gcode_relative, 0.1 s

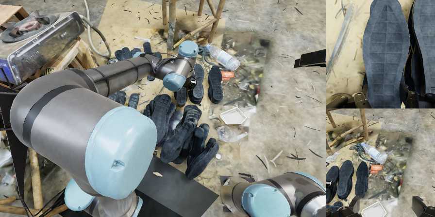R 373 -373 438, 53 0 -85, 0 -100 0, 88. L 503 -43 50, -1 0 -100, 0 -100 0, 56. Camera 77 11 762, 40 6 -91, 7 -100 -3

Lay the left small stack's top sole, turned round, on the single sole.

T2 G91 G1 X1.2 Y0.9 Z3.5 A0.0 B0.0 C0.0 S40.5
